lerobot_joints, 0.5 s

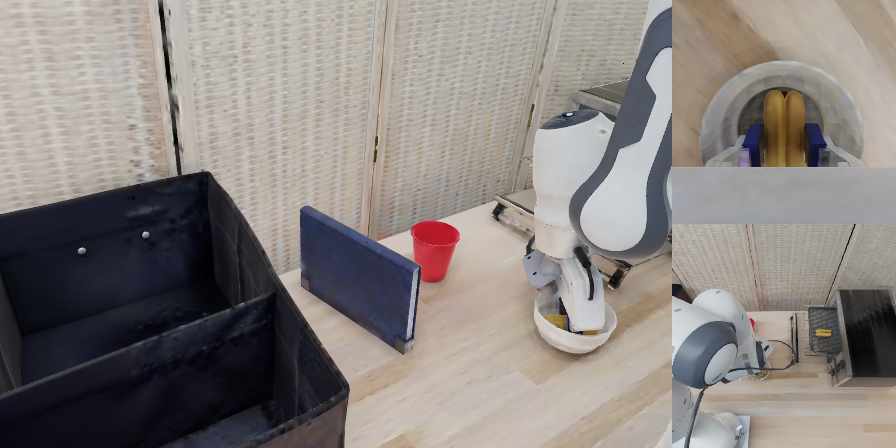R joints -26 14 -4 -163 -47 166 12, 263 -131 29, -19 -12 -97, -77 64 7, 32. Camera -93 517 560, 72 -48 -50, -54 -84 3
{"j1.pos": -26.5, "j2.pos": 13.7, "j3.pos": -3.9, "j4.pos": -163.1, "j5.pos": -47.4, "j6.pos": 166.0, "j7.pos": 11.5, "grip.pos": 40}

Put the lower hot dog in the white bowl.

{"j1.pos": -26.0, "j2.pos": 14.5, "j3.pos": -4.6, "j4.pos": -162.7, "j5.pos": -48.0, "j6.pos": 166.5, "j7.pos": 12.3, "grip.pos": 56}
